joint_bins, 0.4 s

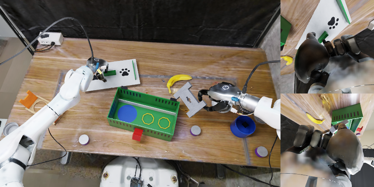R joints -59 -66 10 -101 -7 38 36, 484 -260 240, 1 32 -95, -89 -43 -16, 23, tips -27 -145 238, -26 -178 239, -7 -144 142, 13 -146 137, 32 -150 128. L joints 11 47 57 -92 34 20 -35, 683 208 112, 2 -3 -100, 99 11 2, 37, tips -35 145 233, -35 192 234, -12 153 144, 5 159 133, 24 162 123. Camera 111 -8 1038, 46 2 -89, 5 -100 0

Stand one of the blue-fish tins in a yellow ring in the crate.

156 134 103 123 100 143 120 0 128 128 128 128 128 128 128 128 128 128 128 128 128 128 128 152 170 115 92 108 103 142 134 127 125 129 127 132 129 128 128 128 128 128 128 128 128 128
